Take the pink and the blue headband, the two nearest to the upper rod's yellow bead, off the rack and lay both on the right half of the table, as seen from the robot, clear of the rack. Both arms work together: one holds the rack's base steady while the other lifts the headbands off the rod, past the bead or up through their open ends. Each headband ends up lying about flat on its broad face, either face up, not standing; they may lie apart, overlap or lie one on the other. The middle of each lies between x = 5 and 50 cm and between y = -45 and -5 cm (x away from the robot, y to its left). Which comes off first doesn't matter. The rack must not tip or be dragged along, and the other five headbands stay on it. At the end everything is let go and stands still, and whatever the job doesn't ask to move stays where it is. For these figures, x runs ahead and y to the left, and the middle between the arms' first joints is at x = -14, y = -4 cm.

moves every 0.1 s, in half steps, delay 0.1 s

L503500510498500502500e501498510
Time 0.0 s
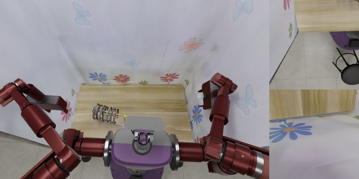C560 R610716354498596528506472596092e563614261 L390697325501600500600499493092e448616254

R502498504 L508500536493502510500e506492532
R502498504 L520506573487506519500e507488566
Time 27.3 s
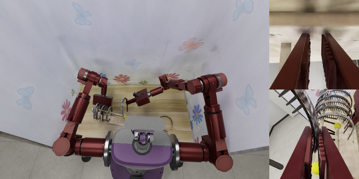C560 R486740356409533476503563578004e571636332 L429802357486569429598499480010e449673363

R607606522470510456497e493530522
R619606524469512452497e493530522
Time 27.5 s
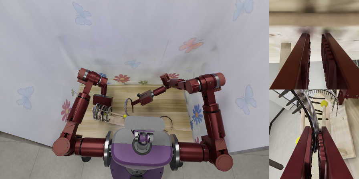C560 R498753359416547474518571568004e570639335 L429802357486569429598499480010e449673363

R636606525469514448497e493534524
R647602524471518445497e493536524
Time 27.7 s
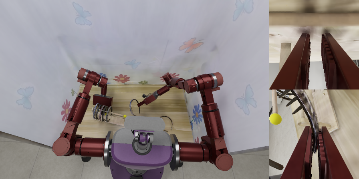C560 R512765362425559471535574558004e569642337 L429802357486569429598499480010e449673363

R651592522473520445497e493536522
R661584521473522443497e495538522
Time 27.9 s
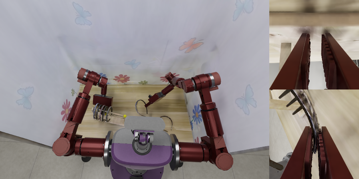C560 R528775365436570469554570546004e569646339 L429802357486569429598499480010e449673363

R663572521477522443497e495536520
R659558520481522443497e495534518
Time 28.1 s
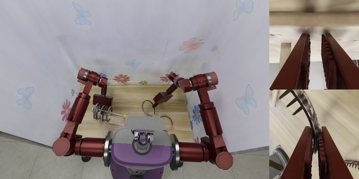C560 R545784367449579467572560534004e568650342 L429802357486569429598499480010e449673363

R651544518485522447497e495532516
R639530517487520451497e497530514
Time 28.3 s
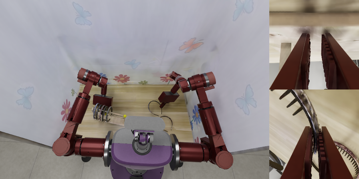C560 R562789369464586465586546523004e568653343 L429802357486569429598499480010e449673363

R625520515490518456497e499526514
R611514516494516462497e499524510
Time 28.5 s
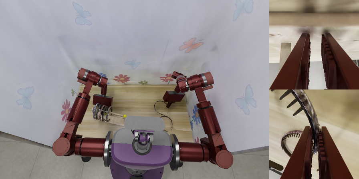C560 R576792371477590463594530514004e567656345 L429802357486569429598499480010e449673363

R589508513496514468497e496518508
R565504509499510476497e496512504
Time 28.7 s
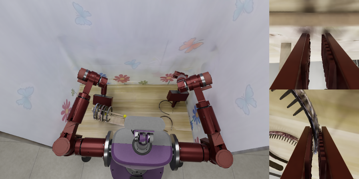C560 R587794372487592462598518508004e567659346 L429802357486569429598499480010e449673363

R536500504499504488497e498506502
R512500501e500504502
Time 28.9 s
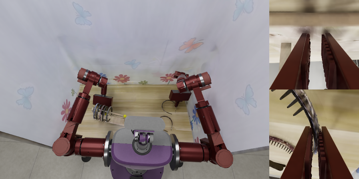C560 R593794373492592462599510505004e567660346 L429802357486569429598499480010e449673363

hold
hold
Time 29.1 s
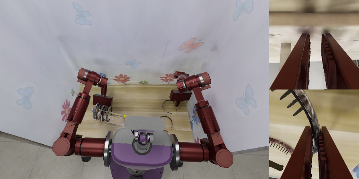C560 R594794373493592462599510505004e567660347 L429802357486569429598499480010e449673363

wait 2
R500520502e500514508
R500558502e505538522
R500568498e507544524
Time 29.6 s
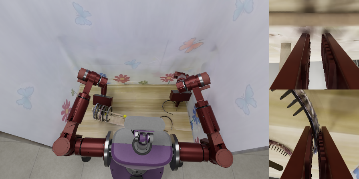C560 R594795373493592462599509505004e567661347 L429802357486569429598499480010e449673363

R500534496e505522512
R500508498
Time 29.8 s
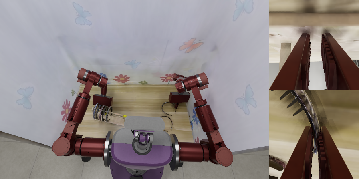C560 R594804373494592461599509505004e568667350 L429802357486569429598500480010e449673363

hold
hold
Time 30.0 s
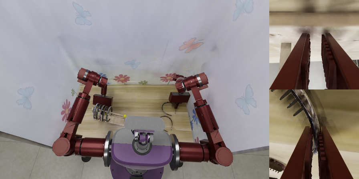C560 R594804373494592461599509505004e568667350 L429802357486569429598500480010e449673363

hold
hold
R500500500500502500523
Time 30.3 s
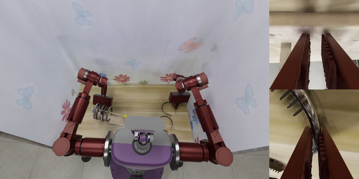C560 R594804373494592461599509505004e568667350 L429802357486569429598500480010e449673363

R500500500500500500523
R500500500500500500510
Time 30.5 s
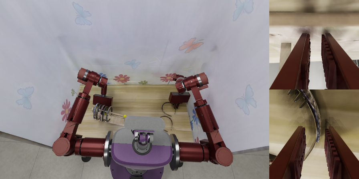C560 R594804373494592461599509505021e568667350 L429802357486569429598500480010e449673363

hold
hold
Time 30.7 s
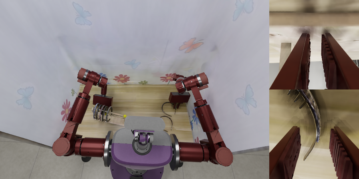C560 R594804373494592461599509505026e568667350 L429802357486569429598500480010e449673363

hold
R500488500 L500496504
R500476502 L500492508
R502472504 L501492510
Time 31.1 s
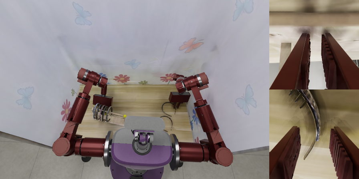C560 R594803374493592462599509505026e568666350 L429802357486569429598500480010e449673362

R500472502 L501490510
R500476502 L500490506
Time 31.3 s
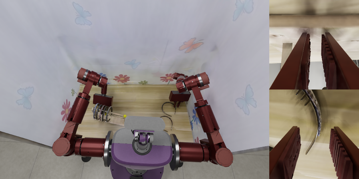C560 R594800374493592462599509505026e568665349 L429802358486569429598499480010e449673362

R492464498500500500540e501468486 L511480515504500498500
R482448493500500500540e495456476 L523470525508502498500
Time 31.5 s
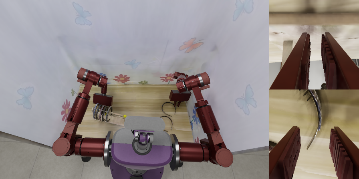C560 R594797374493592462599509505037e568662348 L429800360486570430598499480010e449672362

R478442493500500500540 L530460528510504495540
R480442493500500498526 L536456530512504495540
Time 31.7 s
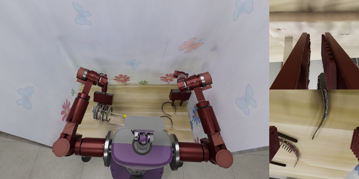C560 R593793374493592462599509505066e567658346 L431798362486571431598499479010e450670361

R478442493500500500511 L538450532514504495540
R478442493 L540446530514504493540
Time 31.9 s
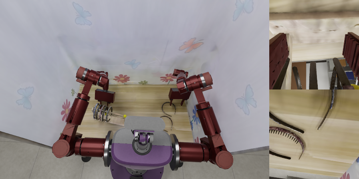C560 R590785373493592462599509505091e565654342 L436792366487575436597498477057e451664358

R480442493 L540442528514504495528
R480444493 L539442526514504495508
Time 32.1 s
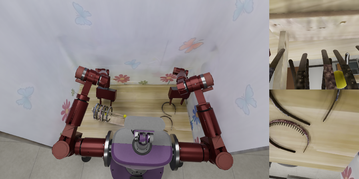C560 R588780372493592462599509505092e564651340 L439787368488578439597497477084e453659355

R478444493 L539442524514504495500
R478442491 L539440522514504495500
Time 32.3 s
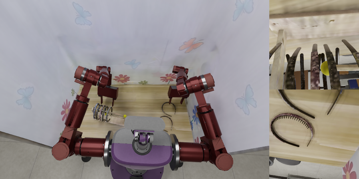C560 R585773371493592462599509505092e562647335 L444780372488582444597496474092e455653350

R488468495 L521466511508504498500
R496492500 L506490502
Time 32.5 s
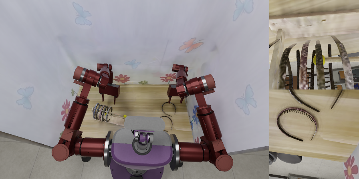C560 R583767370493592462599509505092e560644332 L448774374489584448596496473092e456649347

hold
hold
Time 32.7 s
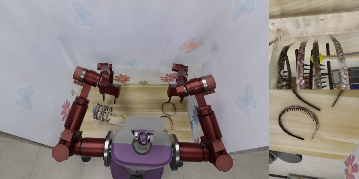C560 R583767370493592462599510505092e560643332 L448773374489585448596496472092e456648346

hold
hold
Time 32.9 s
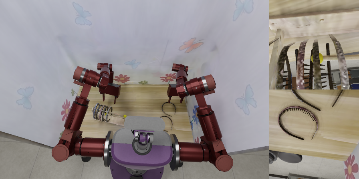C560 R583767370493592462599510505092e560644332 L448773374489585448596496472092e456648346

hold
hold
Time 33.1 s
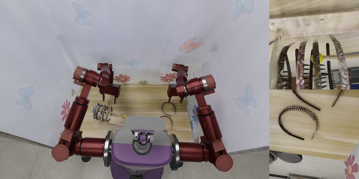C560 R583767370493592462599509505092e560644332 L448773374489585448596496472092e456648346

hold
hold
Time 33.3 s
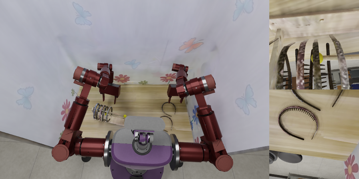C560 R583767370493592462599509504092e560644332 L448773374489585448596496472092e456648346

hold
hold
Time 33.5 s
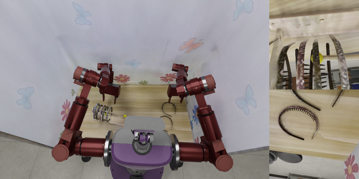C560 R583767370493592462599509504092e560644332 L448773374489585448596496472092e456648346

hold
hold
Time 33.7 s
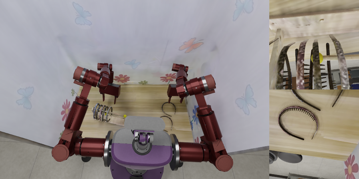C560 R583767370493592462599509504092e560644332 L448773374489585448596496472092e456648346

hold
hold
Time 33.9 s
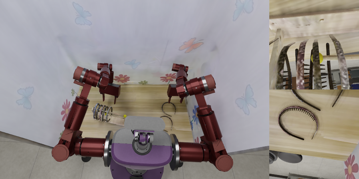C560 R583767370493592462599509504092e560644332 L448773374489585448596496472092e456648346

done
